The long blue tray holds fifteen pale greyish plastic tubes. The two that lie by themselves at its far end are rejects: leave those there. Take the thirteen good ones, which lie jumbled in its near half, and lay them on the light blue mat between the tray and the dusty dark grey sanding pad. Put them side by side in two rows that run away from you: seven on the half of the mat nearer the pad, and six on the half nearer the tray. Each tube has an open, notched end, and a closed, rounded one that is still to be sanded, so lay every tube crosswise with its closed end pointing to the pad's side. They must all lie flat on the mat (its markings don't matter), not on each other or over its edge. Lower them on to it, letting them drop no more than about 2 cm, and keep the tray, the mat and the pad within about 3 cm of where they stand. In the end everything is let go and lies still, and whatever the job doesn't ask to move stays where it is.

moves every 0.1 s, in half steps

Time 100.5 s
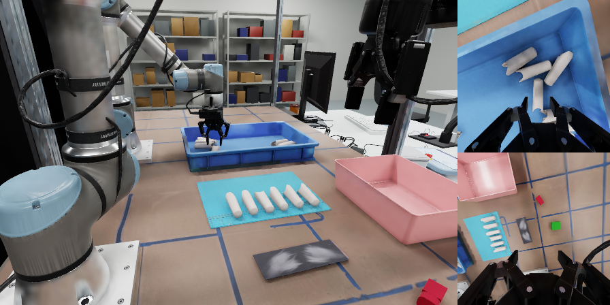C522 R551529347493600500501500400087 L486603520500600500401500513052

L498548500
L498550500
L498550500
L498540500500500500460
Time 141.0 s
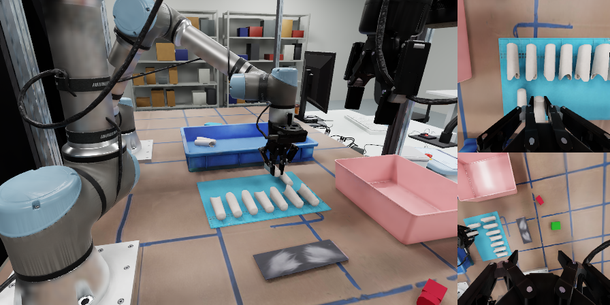C522 R551529347493600500501500400087 L542600447500600500403500475025

hold
hold
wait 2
L500510498
L500524500
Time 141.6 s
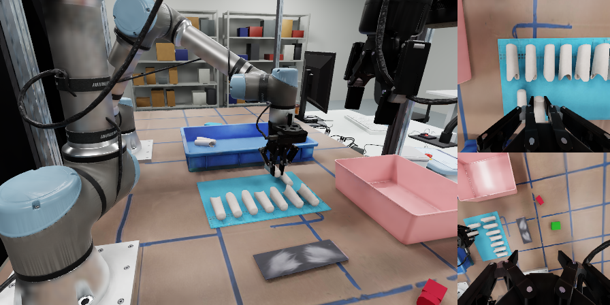C522 R551529347493600500501500400087 L542600447500600500403500476025

L502534500
L502544500498498500490
L500548500
L500550500
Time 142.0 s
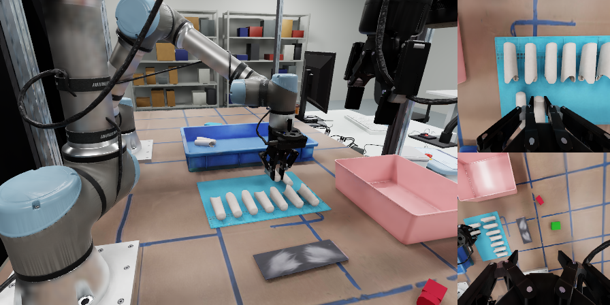C522 R551529347493600500501500400087 L542604447500600500403500476025

L500546502
L500534502500498500514
L500524502500498500506
L500514502500498500506
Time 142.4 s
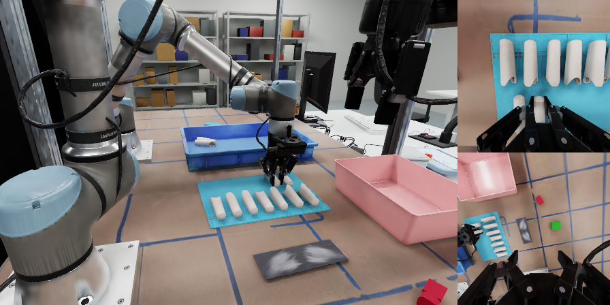C522 R551529347493600500501500400087 L542609447500600499403500475026

L500508502500498500506
L498504502
L498504502
L498502502
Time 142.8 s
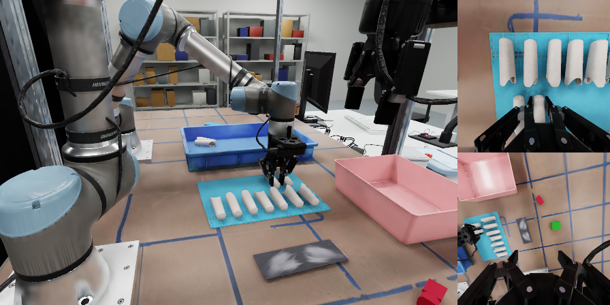C522 R551529347493600500501500400087 L542610447500600499403500475030

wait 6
L502462502
L502424502
L482388518500490500500
L465364533500478498500
L441358551500478498500
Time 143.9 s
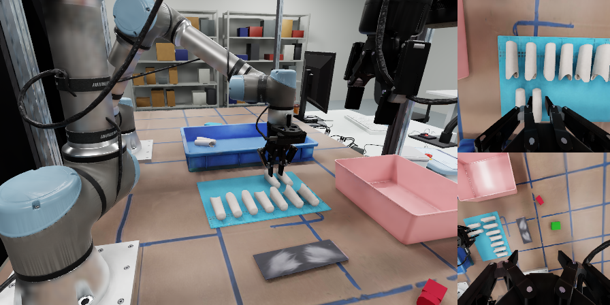C522 R551529347493600500501500400087 L540599448500600499404500471030

L425358565500482500500
L437392553500490500500
L453426537
L472458521
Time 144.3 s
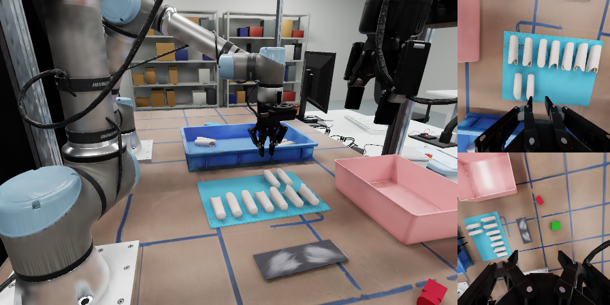C522 R551529347493600500501500400087 L533586455500600499406500466030

L486478512
L492488506
L496494502
L498496502
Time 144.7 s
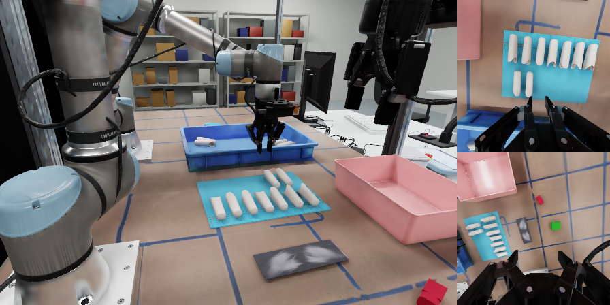C522 R551529347493600500501500400087 L532584456500600499406500465030

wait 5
L496496504500496500500
L486494522500486500500
L471492545500470500500
L451492573500450500500
L428490601500432500500
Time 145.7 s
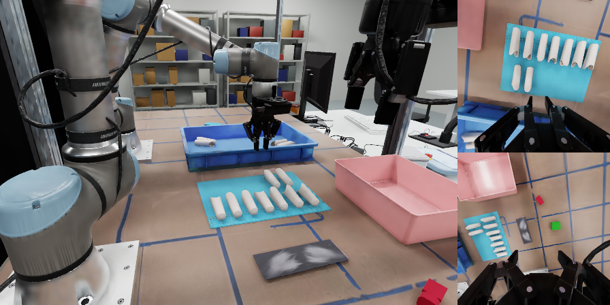C522 R551529347493600500501500400087 L529583459500600499409500459030

L406492622500414500500
L384496638500398500500
L363502644500388500500
L347510643500380500500
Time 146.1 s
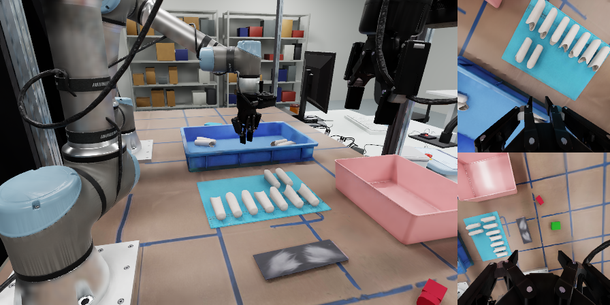C522 R551529347493600500501500400087 L515582476500600499434500425030

L336520637500378500500
L332528625500378500500
L334534611502382500500
L342538593502392502500
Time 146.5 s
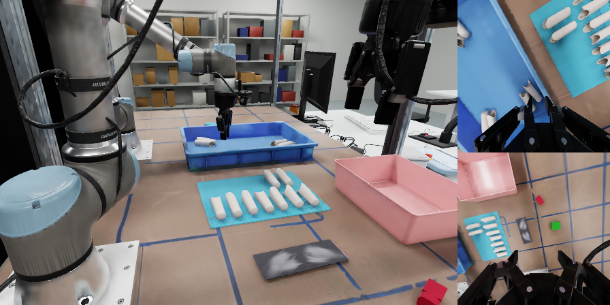C522 R551529347493600500501500400087 L498584491500600499473500404030

L359540575502404502500
L383536558500420500500
L413530540500442500500
L444520525500462500500
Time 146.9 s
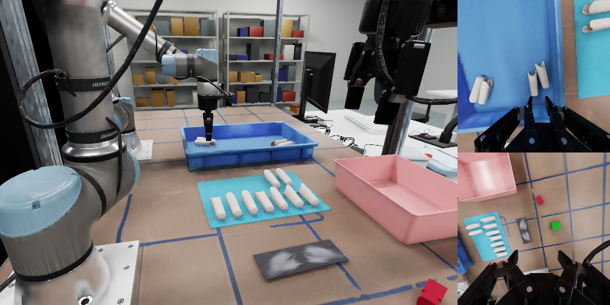C522 R551529347493600500501500400087 L482588499500600500511500401030

L468512513500478500500
L484506508500488500500
L494504504
hold
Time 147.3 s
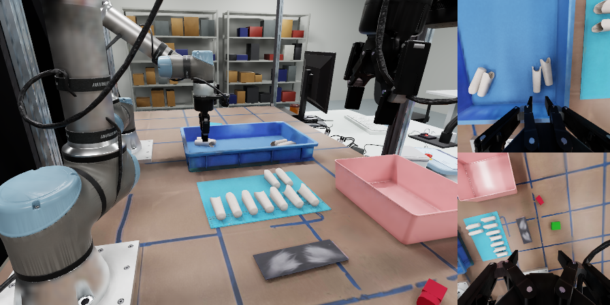C522 R551529347493600500501500400087 L478590501500600500520500402030

hold
hold
hold
L500512500500500500506
L498524500500500500506
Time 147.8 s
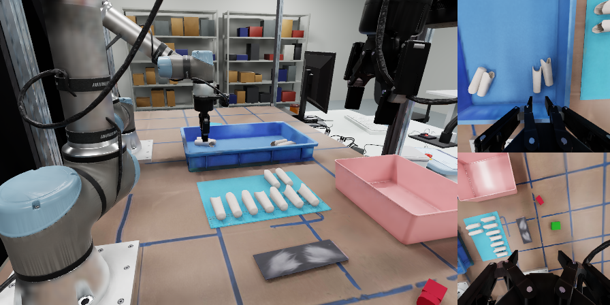C522 R551529347493600500501500400087 L478590501500600500521500402030

L498536500500500500506
L496544500500500500506
L496538500
L496540500
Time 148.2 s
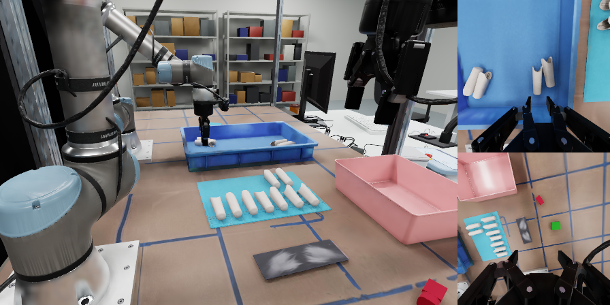C522 R551529347493600500501500400087 L477594501500600500521500402037

L496542500
L496546500
L496548500
L498540500
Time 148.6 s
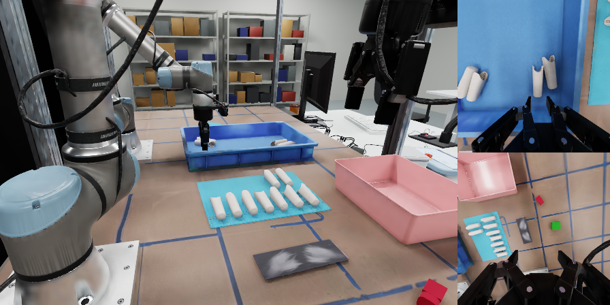C522 R551529347493600500501500400087 L477599501500600500521500402037

L498542500
L498542500
L498546500
L498548500
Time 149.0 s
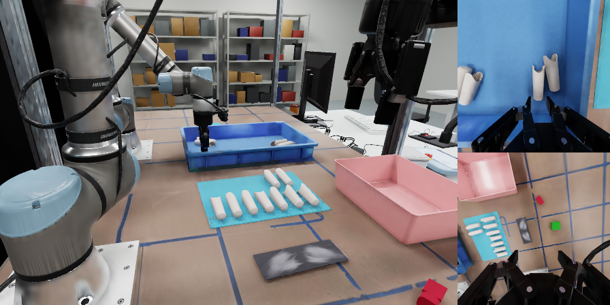C522 R551529347493600500501500400087 L477604501500600500521500402037

L500550500
L500546500
L500536500500500500464
L500524500500500500464
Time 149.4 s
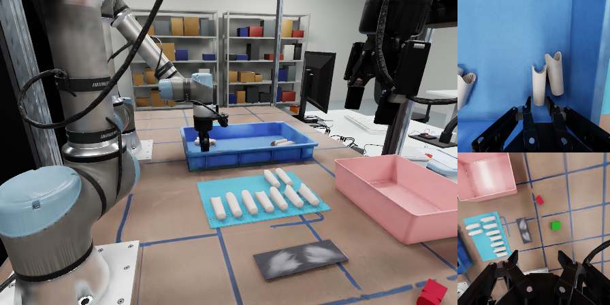C522 R551529347493600500501500400087 L477610501500600500521500402037

L498514500500500500464
L498508500
L498504500500500500474
L492498498500500502474
L494498498500500502475
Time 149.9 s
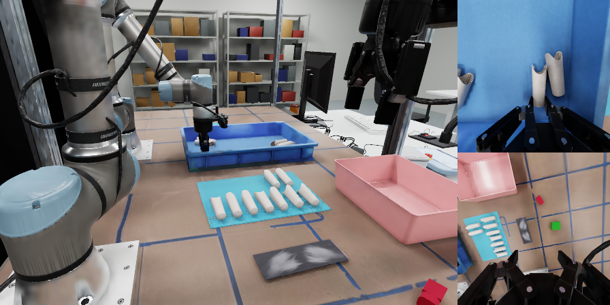C522 R551529347493600500501500400087 L477611501500600500521500402026

L494498498
L496498498
hold
hold
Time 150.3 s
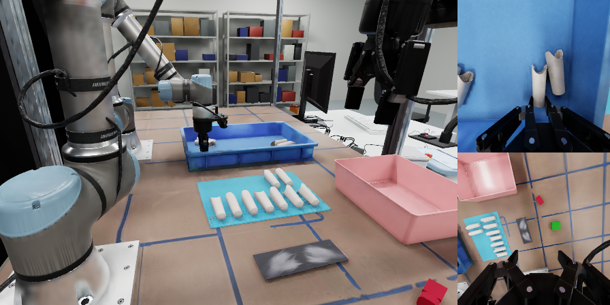C522 R551529347493600500501500400087 L476610501500600500522500402026

L500464500
L500428500
L502406500
L502394500
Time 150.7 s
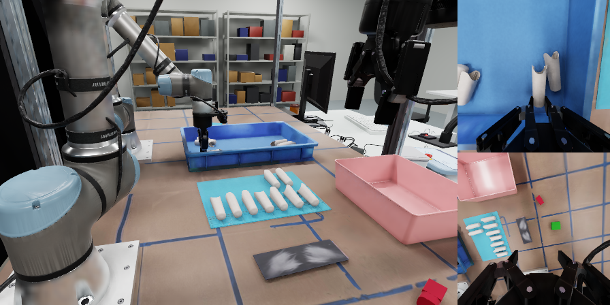C522 R551529347493600500501500400087 L476606501500600500521500402026

L500392500
L500394500
L516392484500484498490
L535390469500468498490
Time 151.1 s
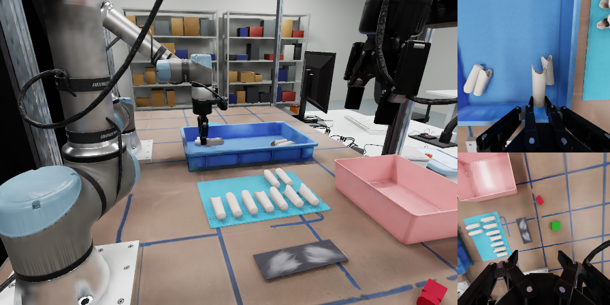C522 R551529347493600500501500400087 L477591500500600500523500403026

L551388455500454500490
L561386443500444500490
L549412455500454500490
L535440467500468500490
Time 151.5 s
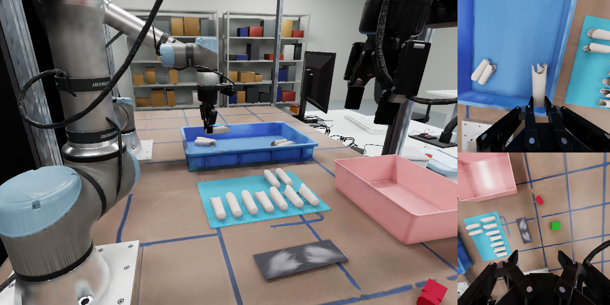C522 R551529347493600500501500400087 L483578495500600500542500409026

L520466480500482500490
L510484490500492500490
L506494496
L504498498
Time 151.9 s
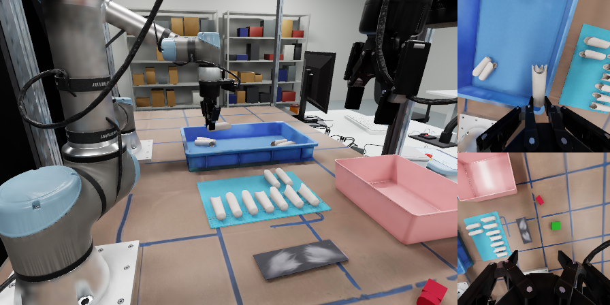C522 R551529347493600500501500400087 L484575493500600500547500412026

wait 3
L504502500500498500490
L510502496500494500490
L518502492500486500490
L530502485500480500490
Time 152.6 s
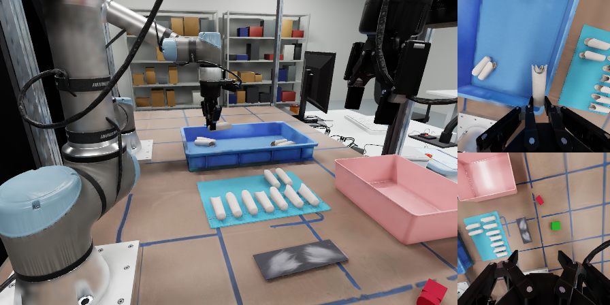C522 R551529347493600500501500400087 L485575493500600500548500412026

L544502477502470500490
L557504469502462500490
L569506459502454500490
L577510451502448500490
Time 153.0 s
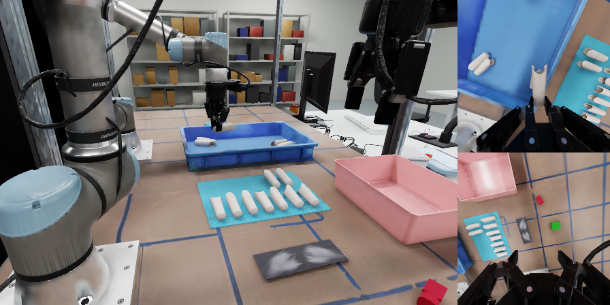C522 R551529347493600500501500400087 L491576489500600500561501421026

L585516442502442500490
L591520434502436500490
L595526426502432500490
L597532418502430500490
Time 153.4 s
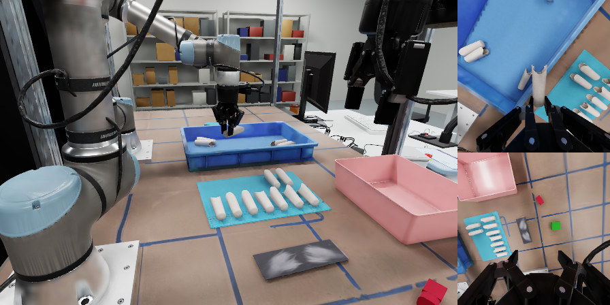C522 R551529347493600500501500400087 L502578481499600501579501439026

L598540412502426498490
L598546406504426498490
L594552402504426498490
L590556398504426498490
